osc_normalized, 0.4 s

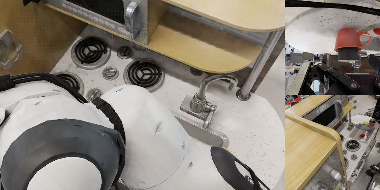R 547 -377 57, 76 33 -56, -40 91 -1, 88. Camera 228 -311 906, 42 25 -87, 51 -86 0

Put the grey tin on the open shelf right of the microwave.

[-0.002, 0.003, 0.001, 0.000, 0.000, 0.000, -1.00]
